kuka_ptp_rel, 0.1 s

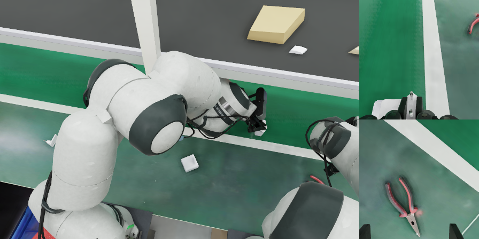R joints -61 -22 35 -159 4 146 -68, 330 -481 174, 0 -19 -98, 59 -79 16, 89. L joints -24 34 -17 -112 -76 152 122, 482 -238 91, -2 -72 -69, -100 2 2, 14. Camera 5 15 950, 46 9 -89, 20 -98 0

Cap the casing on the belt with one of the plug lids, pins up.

R: GRIP(88.6)
L: PTP_REL {A1 0.06, A2 0.12, A3 -0.03, A4 0.04, A5 -0.03, A6 0.02, A7 0.10}
L: GRIP(0.4)
